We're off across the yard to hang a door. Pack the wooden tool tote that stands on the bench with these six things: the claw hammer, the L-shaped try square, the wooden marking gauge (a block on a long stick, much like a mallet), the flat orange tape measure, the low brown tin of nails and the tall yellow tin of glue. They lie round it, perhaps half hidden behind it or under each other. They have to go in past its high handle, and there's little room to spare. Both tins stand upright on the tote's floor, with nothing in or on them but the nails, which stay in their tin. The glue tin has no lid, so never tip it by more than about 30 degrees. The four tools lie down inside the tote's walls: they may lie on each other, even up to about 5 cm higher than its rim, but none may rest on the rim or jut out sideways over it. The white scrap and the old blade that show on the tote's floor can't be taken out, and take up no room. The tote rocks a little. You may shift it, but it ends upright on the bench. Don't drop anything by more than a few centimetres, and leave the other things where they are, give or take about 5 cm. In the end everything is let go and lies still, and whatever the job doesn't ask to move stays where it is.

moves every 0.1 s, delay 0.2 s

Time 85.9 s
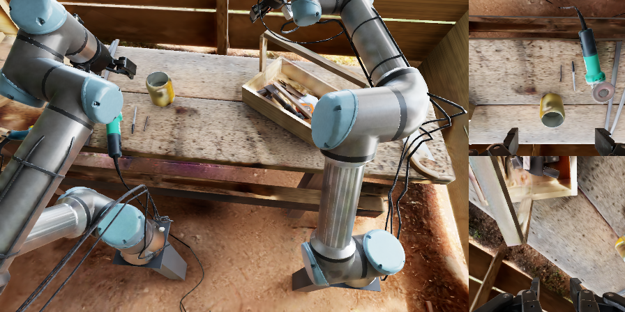C560 R514655487463583541426501433040 L419641398503588546400499509088

R349570478501485501500
R385554480501489501500
R360569464501486501500
R394553470501489501500
R375566455500487502500
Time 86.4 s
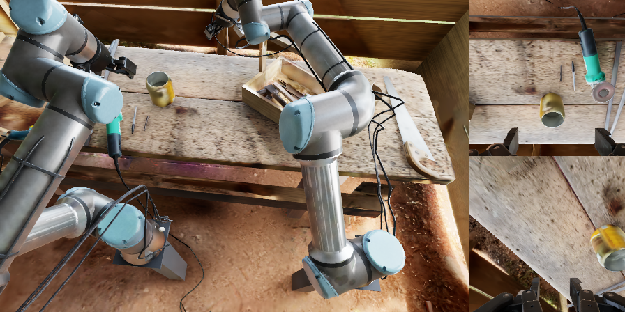C560 R474673484457582537436501423040 L419641398503588546400499509088

R406551463500490501500
R391561450500489501500
R419546461500492501500
R410553451500491501500
R411555446500491501500
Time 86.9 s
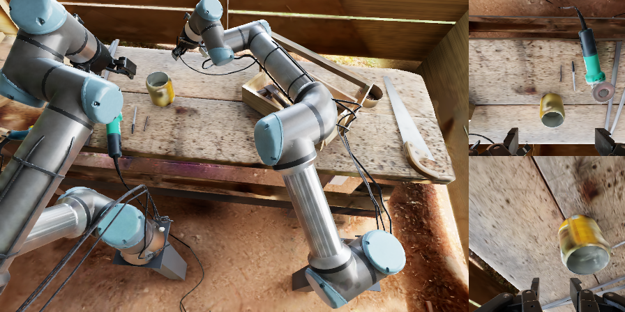C560 R441690473452582531446500416040 L419641398503588546400499509088

R416553445500491501500
R432544453500492501500
R454530467500495501500
R472519480500497500500
R485510489
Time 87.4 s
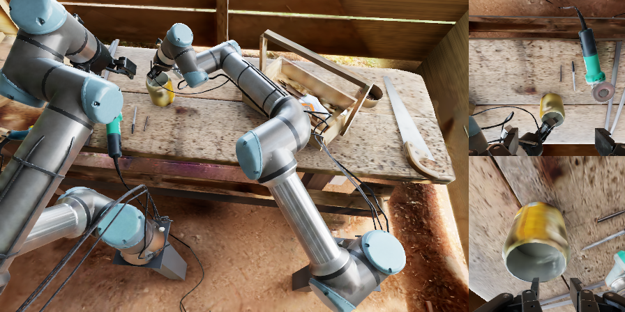C560 R416705459448581527454500411040 L419641398503588546400499509088

R492506495
R496504497
R498503499
R499502499
hold
